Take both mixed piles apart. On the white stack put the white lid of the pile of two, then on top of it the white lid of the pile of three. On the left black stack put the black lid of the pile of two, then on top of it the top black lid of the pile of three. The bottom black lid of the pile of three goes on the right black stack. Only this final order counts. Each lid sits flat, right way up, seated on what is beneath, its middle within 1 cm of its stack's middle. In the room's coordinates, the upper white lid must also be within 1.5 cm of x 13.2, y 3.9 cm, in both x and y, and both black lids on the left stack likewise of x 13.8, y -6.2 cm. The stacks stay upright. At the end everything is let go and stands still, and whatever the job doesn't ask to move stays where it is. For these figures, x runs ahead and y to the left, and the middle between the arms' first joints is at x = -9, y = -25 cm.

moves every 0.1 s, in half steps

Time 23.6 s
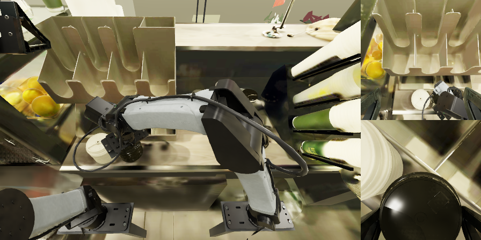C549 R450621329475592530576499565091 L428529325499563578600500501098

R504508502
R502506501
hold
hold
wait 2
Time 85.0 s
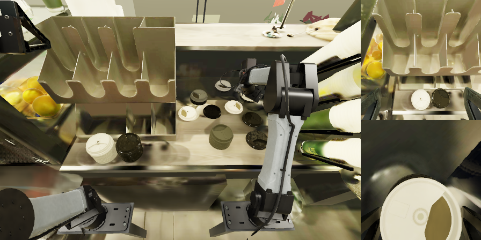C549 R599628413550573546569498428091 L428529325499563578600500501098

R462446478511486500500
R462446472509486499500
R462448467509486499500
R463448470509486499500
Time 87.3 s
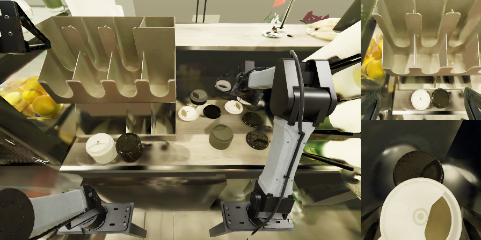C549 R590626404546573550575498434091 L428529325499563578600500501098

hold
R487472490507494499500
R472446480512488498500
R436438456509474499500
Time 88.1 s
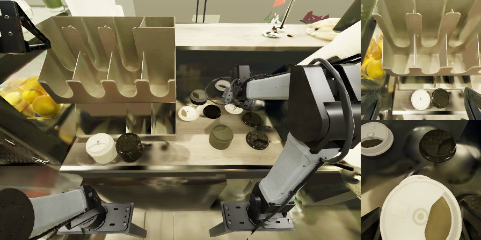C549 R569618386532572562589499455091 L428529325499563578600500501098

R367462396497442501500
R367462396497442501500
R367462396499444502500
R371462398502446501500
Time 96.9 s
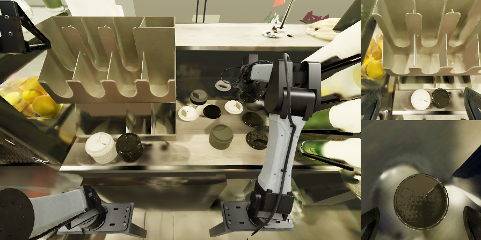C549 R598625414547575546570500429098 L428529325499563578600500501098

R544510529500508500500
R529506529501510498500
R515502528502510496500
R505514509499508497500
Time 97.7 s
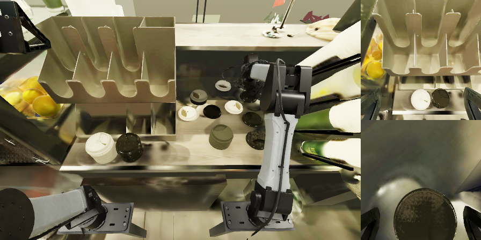C549 R602627419548575544568500427098 L428529325499563578600500501098

R507520483496506498500
R507520483496506498500
R507520483496506498500
R504520484496506498500
R504520484496506498500
R505514487496506498500
R506512490497506497500
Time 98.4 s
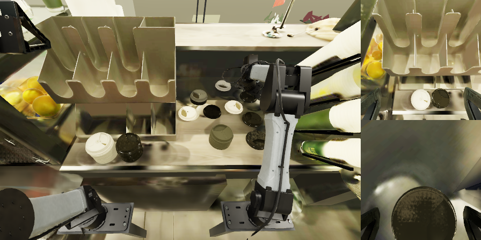C549 R602629419548576544568499426098 L428529325499563578600500501098

R506512490497506497500
R506512490499506497500
R505512489
R505512489
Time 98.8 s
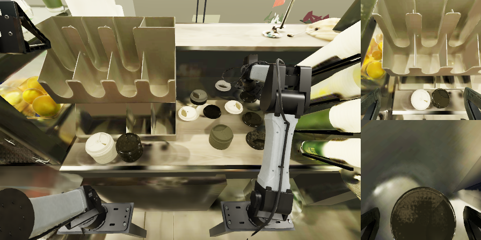C549 R602629419549576543567499426098 L428529325499563578600500501098

R505512489
R504510491
R504510491
R504508491
R504510491
R504508491
R504508491
R504508491
R504508491
R504510491
R504508491
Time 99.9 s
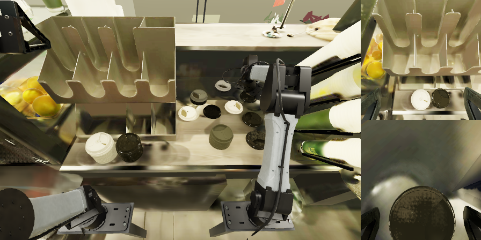C549 R602629418549576543567499425098 L428529325499563578600500501098

R503506493
R502506494
R502506494
R502506494
R502506494
R502506494
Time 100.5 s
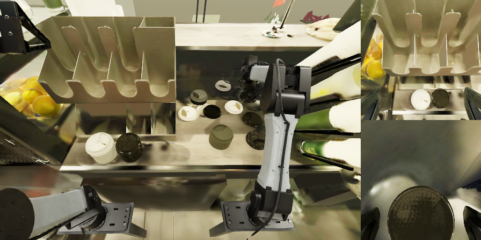C549 R603630418550576542566498425098 L428529325499563578600500501098

R502504494
hold
hold
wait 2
R493506501500498500500
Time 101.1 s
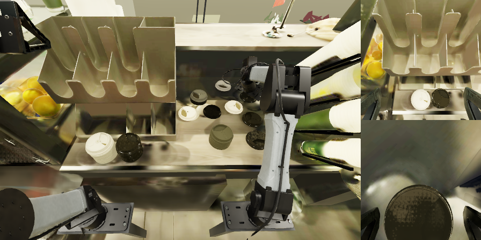C549 R603630417551575542566498425098 L428529325499563578600500501098

R487514501
R485522500
R484526498
R488526497
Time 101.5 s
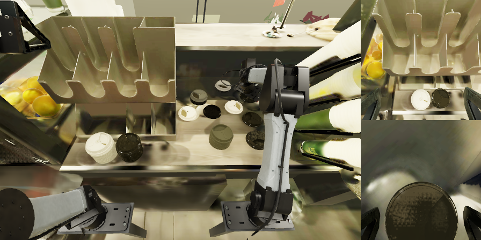C549 R602632417550575543566499425098 L428529325499563578600500501098

R493528497
R494522498
R494520498
R494516498
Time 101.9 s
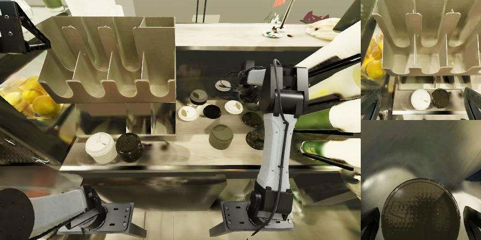C549 R601634417550575543566499425098 L428529325499563578600500501098

R494514500
R494512500
R494512500
R494510500
R494510500
R496510500
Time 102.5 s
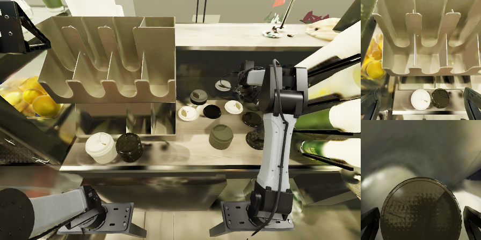C549 R601635417550575543566498425098 L428529325499563578600500501098

R496508500
R496506500
R496506500
R496506500
R496506500
R496506500
R496506500
R498504499
hold
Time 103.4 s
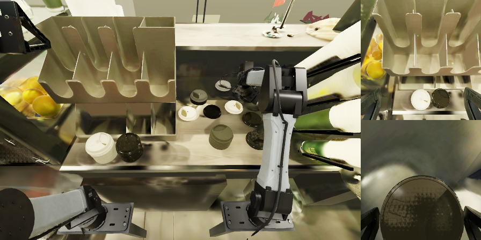C549 R601636417550575542566498425098 L428529325499563578600500501098

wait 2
R500502500498498499494
R500502500498498499494
R500502500498498499488
R500502500498498499489
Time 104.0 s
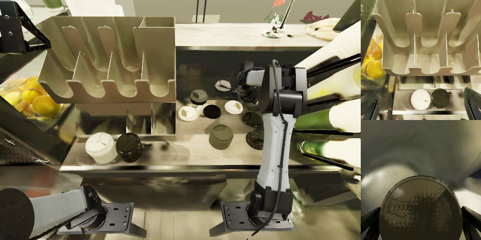C549 R601636417550575542566498425091 L428529325499563578600500501098

R500502500498498499491
R500502500498498499494
R500502500498498499494
R500474504504498500504
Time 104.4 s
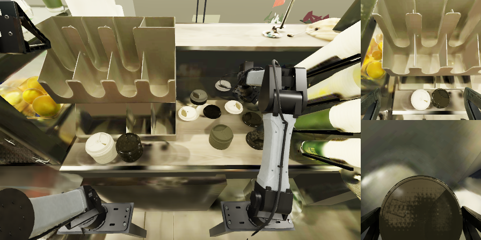C549 R601636417550575542566498425091 L428529325499563578600500501098

R501448509509498499500
R501440509512498498500
R501432509513498499500
R500424504512500498500
R497414501509500499500
R494412493508500501500
R491410494509498499500
R488406497515498500500
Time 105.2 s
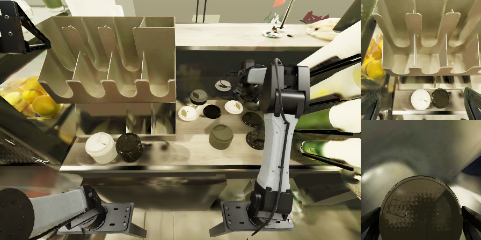C549 R600633414550577540566496425091 L428529325499563578600500501098

R483410495518496499500
R475420488515492500500
R469428485513488501500
R467430480512486503500
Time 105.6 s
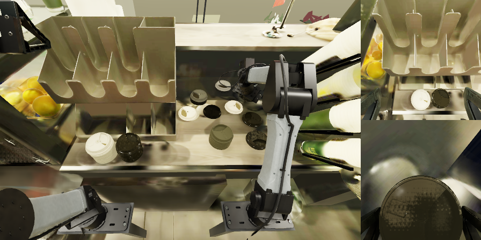C549 R597629411549576543569497427091 L428529325499563578600500501098

R465430479512486503500
R466432477512486503500
R466432477513486501500
R470436479512486503500
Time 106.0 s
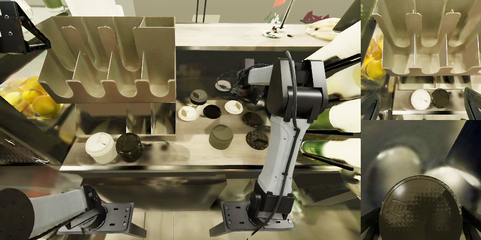C549 R592627406546576546573497431091 L428529325499563578600500501098

R473438482512488503500
R485466489508494501500
R493494495502500501500
R496494498
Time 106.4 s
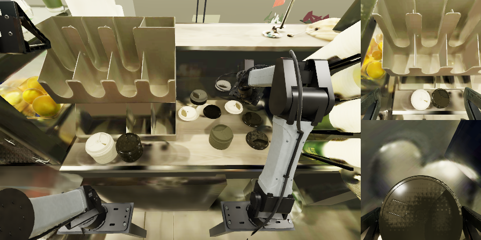C549 R590626403545576547574497433091 L428529325499563578600500501098

R499490502
R499490502
R499490502
R499490502
R499488502
R499490502
R499490502
R499490502
R499490502
R499490502
R499490502
R499490502
R489462489509494499500
R481436477513488499500
R457430448511472500500
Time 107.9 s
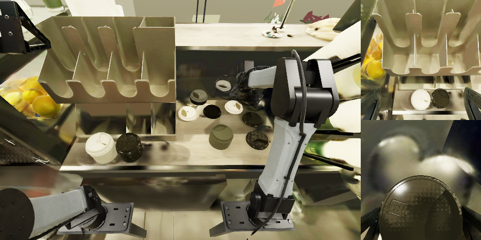C549 R588625399544576548576498435091 L428529325499563578600500501098

R437428433511458500500
R416438405506446500500
R405452388503438499500
R402460376498434499500
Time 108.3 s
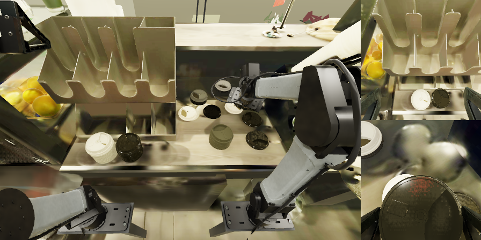C549 R576616382531575559589499454091 L428529325499563578600500501098

R399462370498432499500
R399468372498432499500
R398472374500430500500
R401480382500432500500
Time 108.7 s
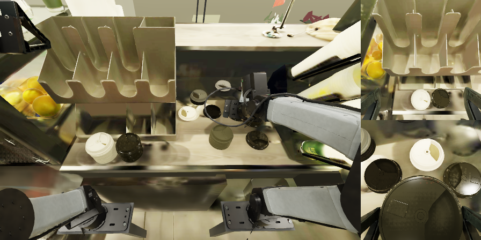C549 R561611360511576564599498485091 L428529325499563578600500501098

R403488387502432501500
R415504411504438502500
R425520430506442500500
R441552454500454500500
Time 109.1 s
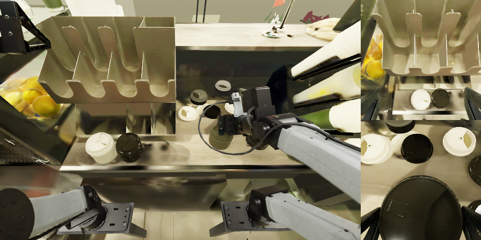C549 R548611346493575566599498513091 L428529325499563578600500501098

R454574475496466500500
R470568490496478500500
R481558492496486500500
R491532496497492501500
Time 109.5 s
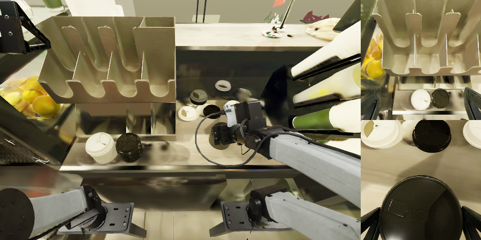C549 R545621344488576564598498521091 L428529325499563578600500501098

R497516497500496500500
R497508497
R497506497
R495504496
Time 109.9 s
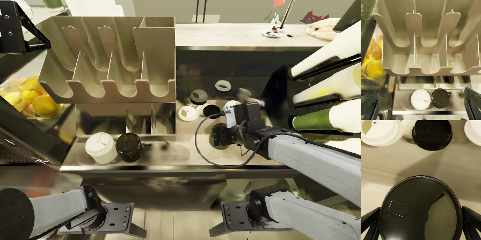C549 R545622344488576564598498521091 L428529325499563578600500501098

R495504496
R495504496
R495504496
R495504496
R495504496
R495504496
R497502497
R497502497
R497502497
R497502497
R497502497
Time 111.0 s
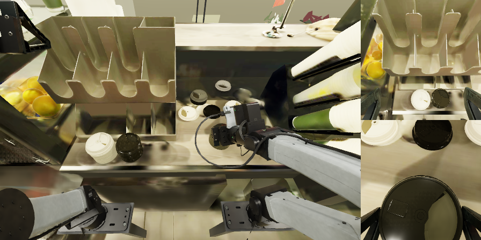C549 R545622344488576564598498522091 L428529325499563578600500501098

R497502497
hold
hold
hold
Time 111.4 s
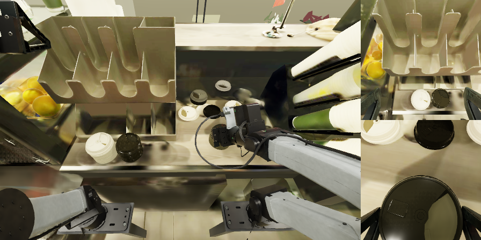C549 R544623344487575564597497523091 L428529325499563578600500501098

hold
hold
R499500502499500502514
R500500500499500502507
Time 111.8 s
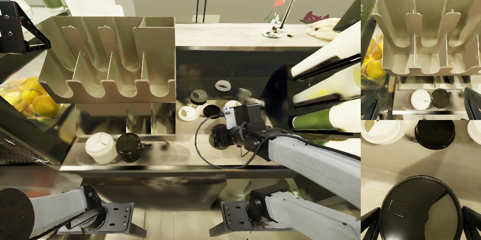C549 R544623344486575564597498524095 L428529325499563578600500501098

R500500500500500500505
hold
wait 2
R500462504504502500500
R498428504510502502500
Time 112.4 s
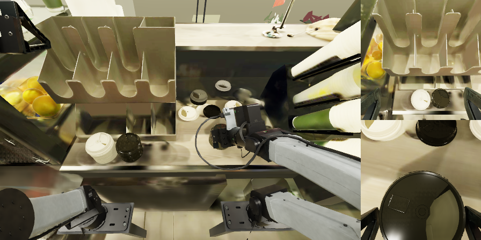C549 R544623342486577562597498524098 L428529325499563578600500501098

R501396492512502503500
R503376482516502504500
R507392468514500503500
R506408464511498505500
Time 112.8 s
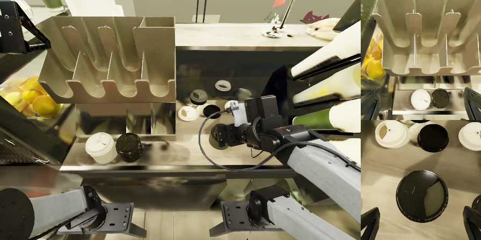C549 R546609335485575564597498524098 L428529325499563578600500501098

R505430472509498504500
R505440483507500503500
R502474494502502501500
R504504502496504498500
